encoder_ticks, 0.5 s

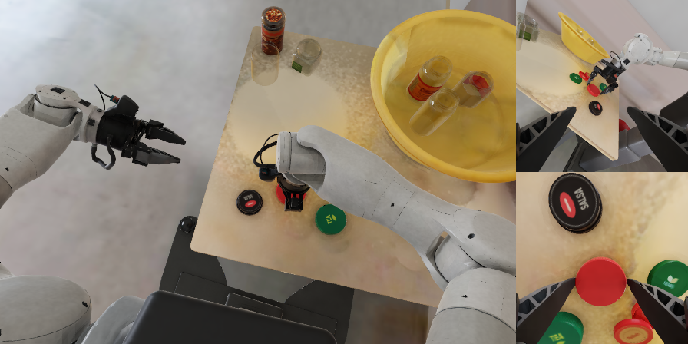R joints -33 -64 3 -89 -13 52 67, 363 -41 22, 0 2 -100, 98 18 1, 82. L joints 63 -27 -43 -68 -58 18 -83, 354 232 153, 0 -96 -29, -74 -20 64, 82. Camera 103 -9 860, 32 7 -94, 22 -98 0
1674,1323,2082,1038,1903,2639,2811,82,2764,1742,1561,1269,1387,2250,1106,82

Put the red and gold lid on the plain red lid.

1708,1454,2160,1002,1961,2546,2829,82,2764,1742,1561,1269,1387,2250,1106,82
